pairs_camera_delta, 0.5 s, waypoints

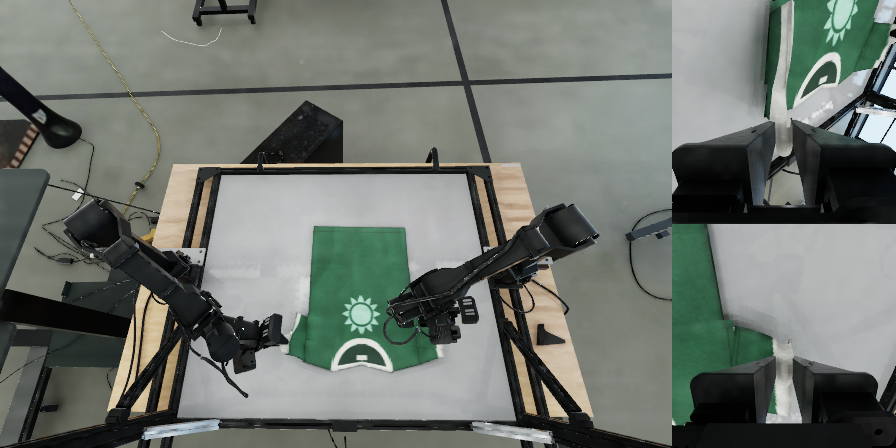R 262 256 826, 26 59 77, 97 -14 -22, 11. L -133 295 789, 77 39 51, 64 -45 -63, 11. Camera 915, -2 -42 -91

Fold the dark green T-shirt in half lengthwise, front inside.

R: position x=-3 y=-3 z=+7 rotation rx=+3.1 ry=+0.5 rz=-0.6 grip=-11 | L: position x=+1 y=+1 z=+10 rotation rx=+3.2 ry=-0.7 rz=+0.8 grip=-11
